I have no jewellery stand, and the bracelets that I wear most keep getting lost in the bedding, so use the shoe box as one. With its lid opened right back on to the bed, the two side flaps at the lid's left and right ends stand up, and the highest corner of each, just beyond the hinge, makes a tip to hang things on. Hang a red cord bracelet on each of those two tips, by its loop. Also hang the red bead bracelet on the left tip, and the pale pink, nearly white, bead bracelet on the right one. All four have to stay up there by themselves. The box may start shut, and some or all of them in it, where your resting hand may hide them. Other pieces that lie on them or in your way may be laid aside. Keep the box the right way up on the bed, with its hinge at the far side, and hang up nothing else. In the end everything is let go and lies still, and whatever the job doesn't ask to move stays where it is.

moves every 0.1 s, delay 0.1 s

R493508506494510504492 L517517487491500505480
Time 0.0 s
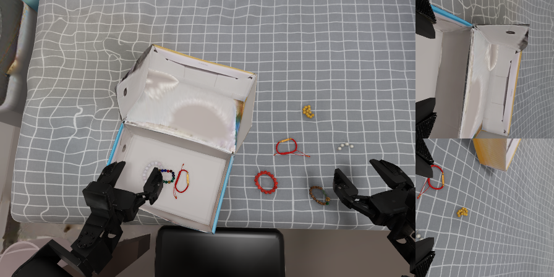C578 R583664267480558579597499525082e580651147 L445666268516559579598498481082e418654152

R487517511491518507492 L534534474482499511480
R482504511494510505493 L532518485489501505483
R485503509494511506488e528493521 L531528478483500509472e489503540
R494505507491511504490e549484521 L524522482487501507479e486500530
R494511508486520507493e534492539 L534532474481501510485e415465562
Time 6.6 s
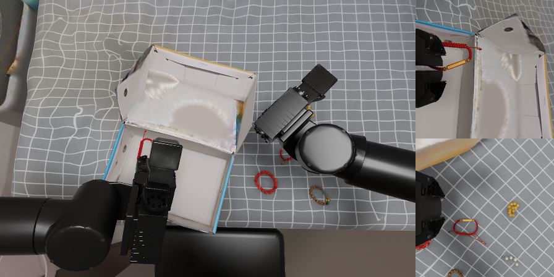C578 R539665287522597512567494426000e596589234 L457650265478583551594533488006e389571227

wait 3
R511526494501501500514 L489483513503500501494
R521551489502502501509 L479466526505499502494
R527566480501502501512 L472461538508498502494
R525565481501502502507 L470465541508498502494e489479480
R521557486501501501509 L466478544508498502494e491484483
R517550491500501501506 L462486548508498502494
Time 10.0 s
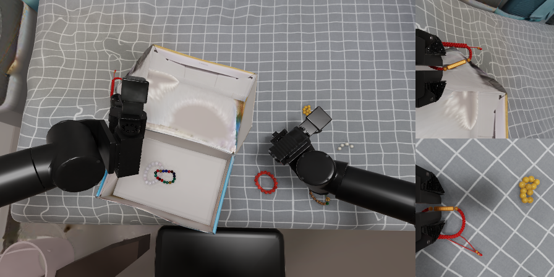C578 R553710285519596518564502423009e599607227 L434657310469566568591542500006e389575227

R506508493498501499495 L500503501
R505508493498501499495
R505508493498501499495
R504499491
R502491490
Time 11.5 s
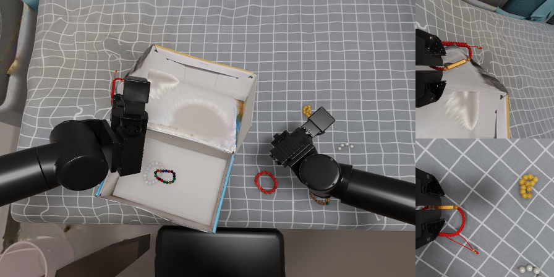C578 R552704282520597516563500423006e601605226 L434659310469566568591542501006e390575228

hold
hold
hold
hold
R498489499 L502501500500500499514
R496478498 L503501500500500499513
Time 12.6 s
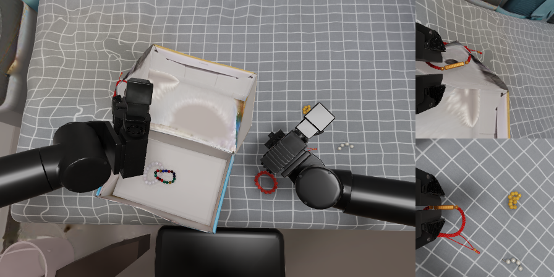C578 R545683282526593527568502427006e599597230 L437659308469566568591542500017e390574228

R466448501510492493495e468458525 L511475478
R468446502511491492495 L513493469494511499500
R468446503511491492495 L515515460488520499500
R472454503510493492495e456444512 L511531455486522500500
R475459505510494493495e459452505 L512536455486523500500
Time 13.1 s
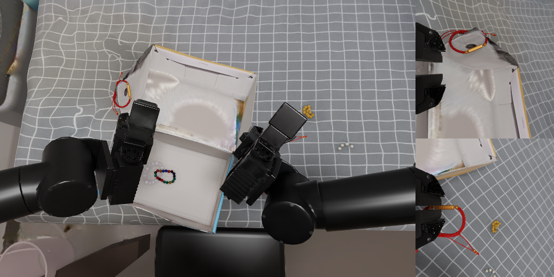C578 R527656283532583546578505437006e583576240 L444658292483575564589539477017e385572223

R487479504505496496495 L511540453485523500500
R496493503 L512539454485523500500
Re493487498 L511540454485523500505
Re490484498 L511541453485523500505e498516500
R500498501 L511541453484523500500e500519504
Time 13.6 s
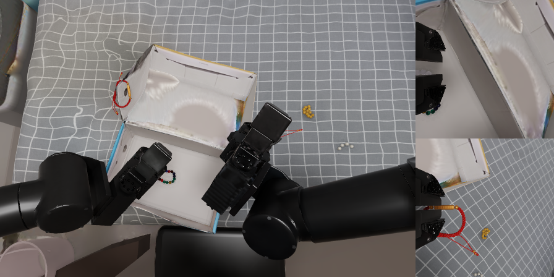C578 R522649284533579552581505441006e572564241 L451678268508590543569526433020e382575220

L513541454484523500500
L510538470488518500500
Re492487498 L506537483491514500500
Re491487498 L503532495495507501500
R500497502 L503528501
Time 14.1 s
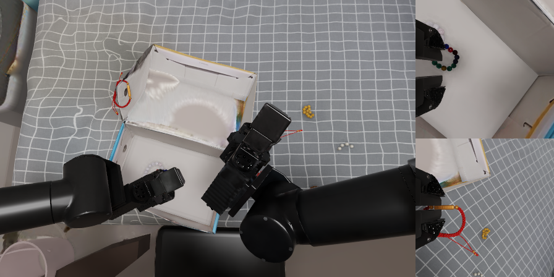C578 R522649283533579552581505441006e571561241 L457697252519597517543508410022e385582225

L502516502e504514504
L499506500e499508499
L499501502
L498501502
L498501502
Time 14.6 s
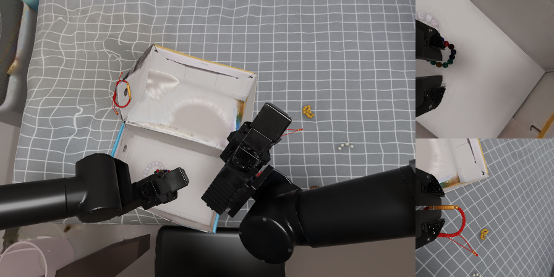C578 R523649284533578553581505441006e570560240 L458702252519597516542507409022e387586227

L498501502
L499501501
L499500501
hold
hold
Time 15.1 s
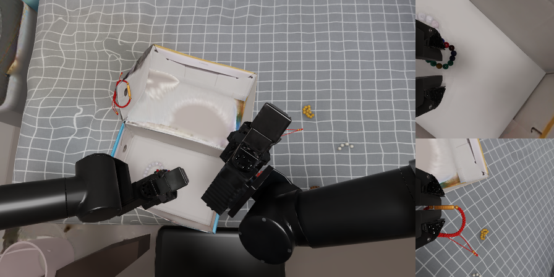C578 R523649284533578553581505441006e569560241 L458703252519597516542507410022e387586227

R495508502 L499504502500501500500
R491516505 L498508503
R487514507 L500510502
R484508508 L502511500
R481504508 L502508499
R480504507 L501506499
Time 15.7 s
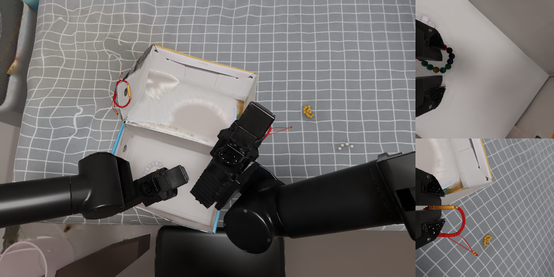C578 R517654287533578553581505442006e563563243 L457706254519597517541508409022e388587228

R485508507 L501504499500501500477
R490512506 L501503499500501500477
R495516505 L501502497499501500485
R497519505 L501503496499501500490
R499517505e499518504 L501503496499500500490
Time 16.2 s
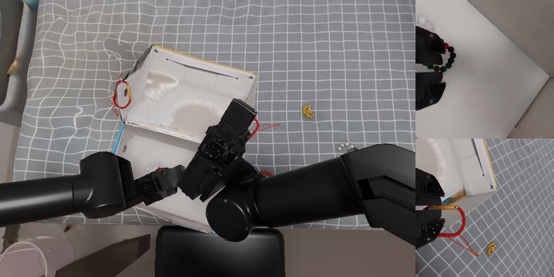C578 R511659290533578553581505441006e557568245 L458707255519597517541508409011e389588228

R499515504e500517503 L500502496499500500490
R500510501 L499494494
R500503500 L497485493
L497479495
L497478497
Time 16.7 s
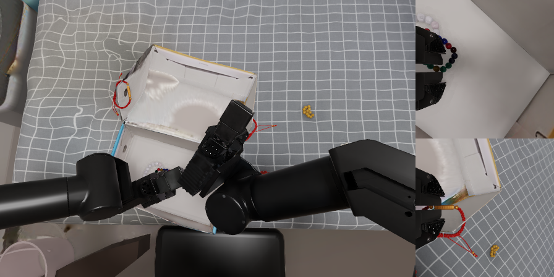C578 R510663291533578553581505441006e557573246 L457704253518597516541508409011e387586227

L499486498e492498492
L501495500e496502495
L502500498
L501500498
hold
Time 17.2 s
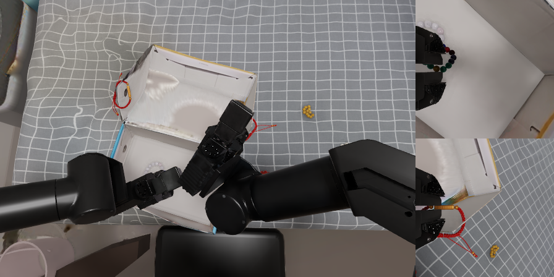C578 R510663291533578553581505441006e557573246 L456699252518597517541508409011e385585225

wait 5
R499500501500500500514
R498500502500500500514
R497500502500500500511
R497500502500500500505
R495494497
R492488493
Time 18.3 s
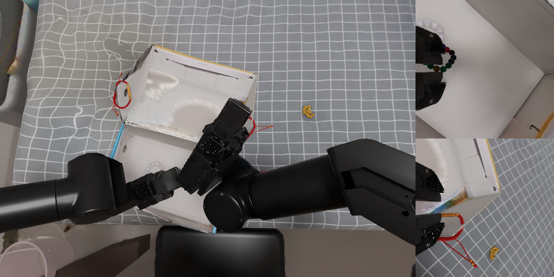C578 R509663291534578553581505441018e556572246 L456699252518597516541508409011e385585224

R490475487 L500489497
R492466483 L500477494
R505464485500497501500 L505476499
R518467488500494500500 L509482502
R541474490499490499500 L516494503
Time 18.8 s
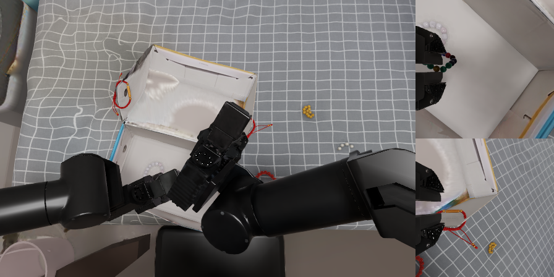C578 R509650285532578553582505443018e561564242 L457692250519597516541507409011e384582224

R554480492499486499500 L523504505
R564491492499485499500 L523513504e517514517
R563500491498484499500 L519518502e515518514
R566507489497484498500e579497437 L514523498
R566510490498484499500e575511427 L512524498
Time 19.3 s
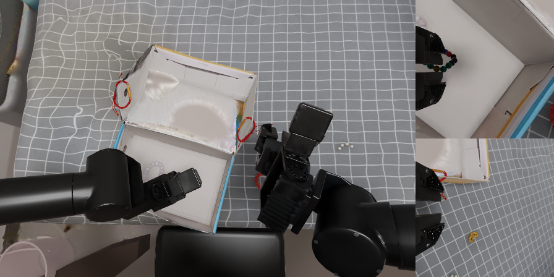C578 R537643282518579559595503467018e598557224 L467696251519597516540508409011e392586231

R566512490497484499500 L508521499
R564511490497485499500 L506519499
R540505496499492500500 L503511500
R540506497499492500500e522559453 L502510500
R553507495499485499500e517587445 L502511503
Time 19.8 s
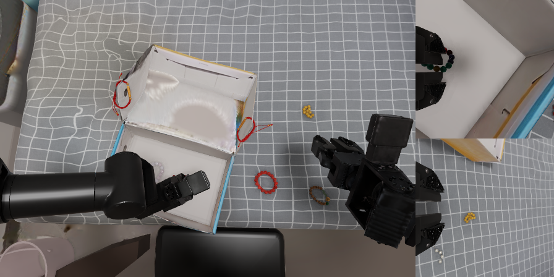C578 R564648277504581559600500493018e625572189 L471704250519597516540507409011e396591234

R569510494498484500500e506588447 L501509501
R574509494498483500500e498566459 L500504500
R554506495499490500500e496537476
R527501497e498513490 L499501502
R503499499 L499501502
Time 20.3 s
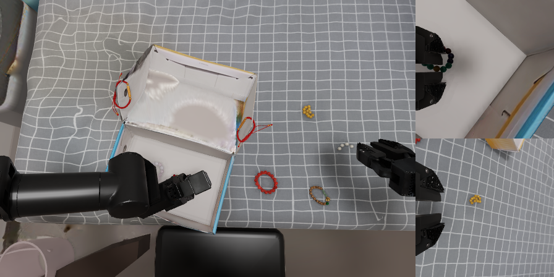C578 R589652275492582557599499516018e628599171 L472706250519597516540507409011e397593235

hold
hold
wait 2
L501500499500500500514
L502500497500500500512
L502500496500500499509
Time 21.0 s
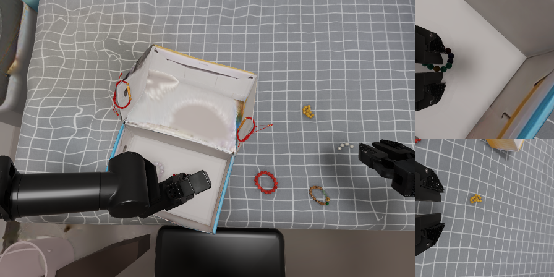C578 R590652275492582557599499516018e628600171 L471707251518597517541508409015e397593235

L502500496
L500492494
L499485492
L496474494
L494467496
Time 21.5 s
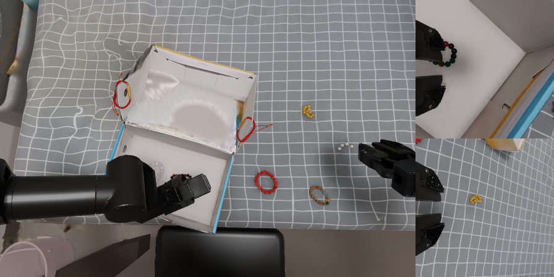C578 R589652275491582557599499516018e628600171 L471703248519597516541507409021e395591233

L480471506498490503500
L466479515496481505500
L454488524496477506500e482498484
L449493527495476506500e483502484
L449498527494475506500
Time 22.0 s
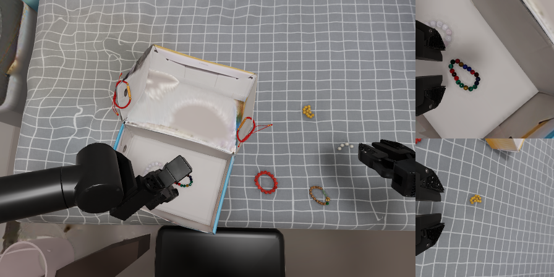C578 R589652274491582557599499516018e628600171 L456693253508599514563506422021e388586228

L449499526495475506500
L465508519496481505500
L480517511497487504500
L493523502498494502500
L497524499e503516502
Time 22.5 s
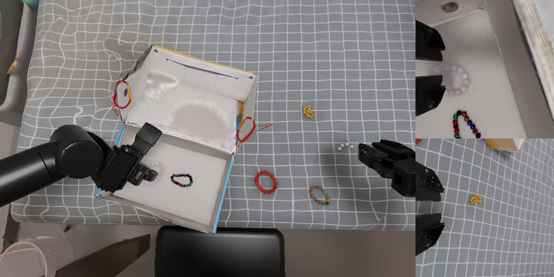C578 R589652274491582557599499516018e628600171 L438697264495600508584508447021e387587226

L500514498e501512500
L502504498
L502500500
L501500500
hold
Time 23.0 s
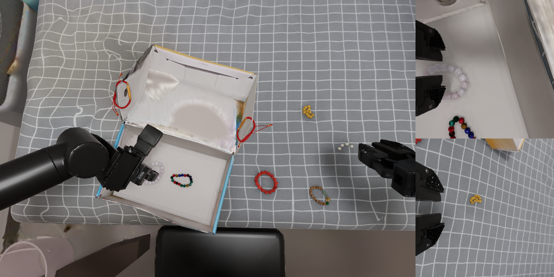C578 R589652274491582557599499516018e628600171 L437702263495600507585508448021e387591227

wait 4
L499503500
L499507501500499499500
L499510500500498500500
L498510500500497500500
L499508500
L499506500
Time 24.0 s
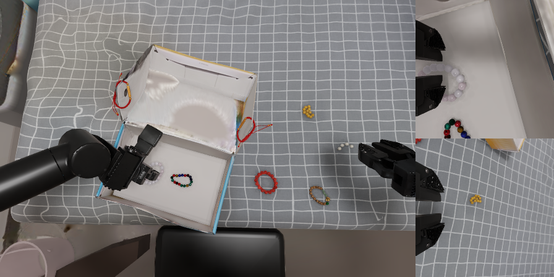C578 R589652274491582557599499516018e628600171 L437705264495600507586507450021e388592227

L500504500500500500478
L499503499500500500478
L498503499500500500485
L498503499500500501489
L498503499500500501489
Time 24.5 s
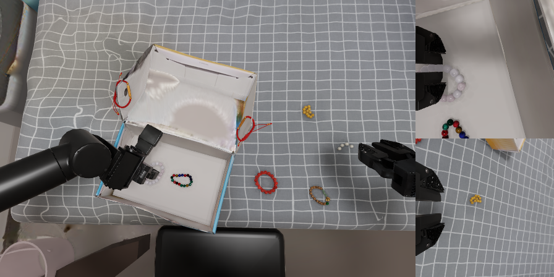C578 R589652274491582557599499516018e628600171 L438706264496600506586507450011e388592227

L498502499500500501489
L498490499
L498478498
L507461501500500497490
L515451505500499495490
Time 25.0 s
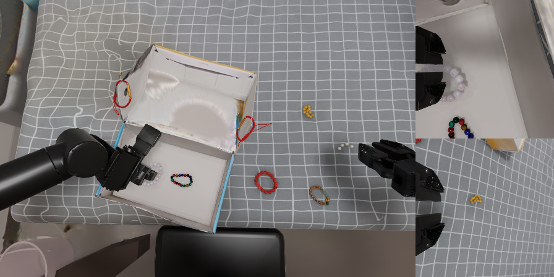C578 R589652274491582557599499516018e628600171 L438700262496600505586506450011e387590226

L523443509501499493490e494485494
L528439510501499492490e497486496
L531438511501498491490
L530438511501498492490
L530439511501499493490
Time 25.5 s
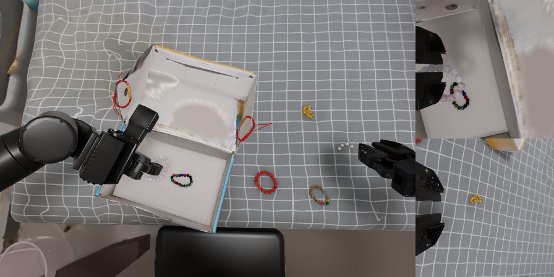C578 R589652274491582557599499516018e628600171 L451671265509600504588494452011e385581225

L531440511501499492490
L537451512501499492490
L542461514500498492490e517490514
L551476514500498493490e524497520
L559488515500498492490
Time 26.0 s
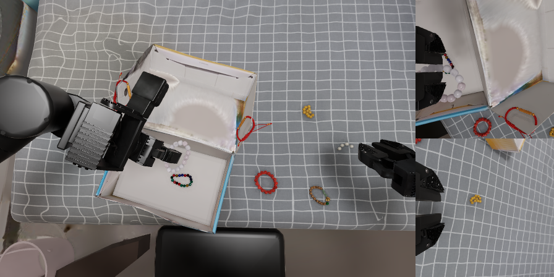C578 R589652274491582557599499516018e628600171 L470647271523597504587481454011e392572230

L563497513499499492490
L565499515499499492490
L566499515499499492490
L566499515499499492490
L561500515500499493490e540519518
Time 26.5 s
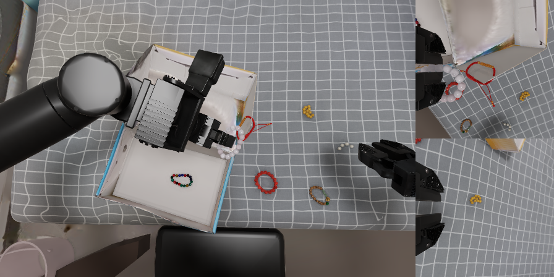C578 R589652274491582557599499516018e628600171 L503644278537593504584468457011e410574241

L558502514500498493490e539522515
L539510511499498494490
L520517509499500497490
L505513506
L502505500
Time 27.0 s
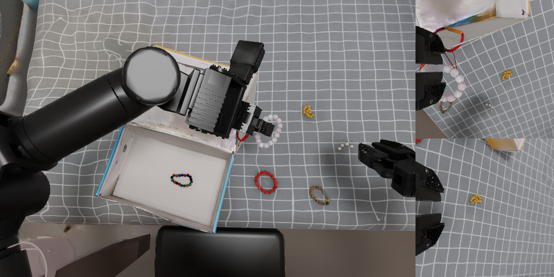C578 R589652274491582557599499516018e628600171 L523648284545589504582461458011e424582247

hold
hold
L496509503
L492517507
L485516509
L480510509
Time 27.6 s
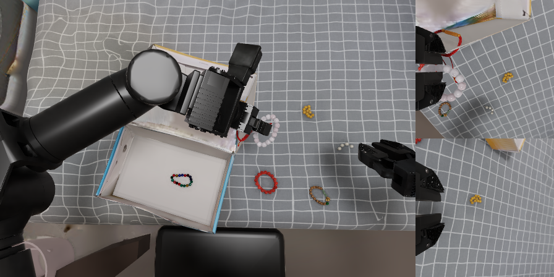C578 R589652274491582557599499516018e628600171 L522652286545589504581461457011e425584247

L480507509
L482507508
L488512506
L493517506
L495521505
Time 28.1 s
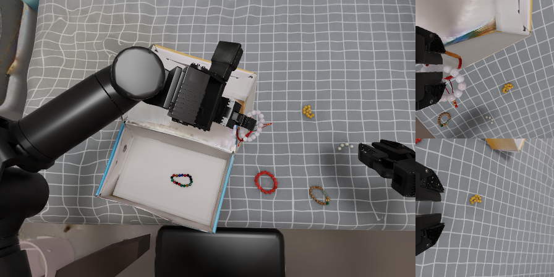C578 R589652274491582557599499516018e628600171 L514657290545589504582461458011e422586246

L497521505e503516500
L498518503e503515500
L499515502
L499507502
L499503501
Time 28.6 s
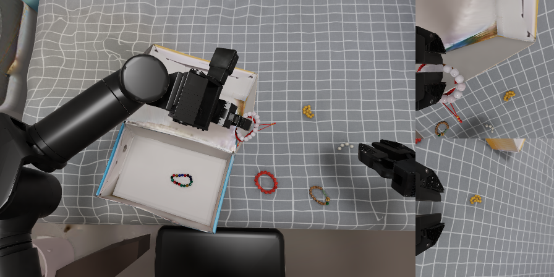C578 R589652274491582557599499516018e628600171 L513665292545589504582461458011e423591246

hold
hold
hold
L499501500500500500514
L498501501500500500513
L497501501500499500511
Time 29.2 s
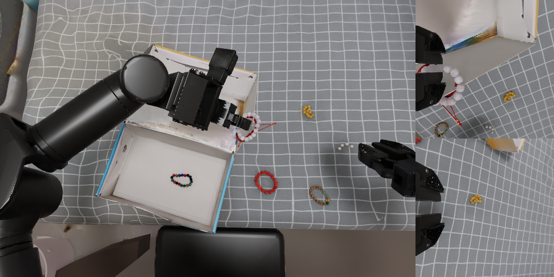C578 R589652274491582557599499516018e628600171 L513666292545589504582461458015e423591246

L497501502500499500505
L493494501
L490487501
L486476501
L485469498501502500500
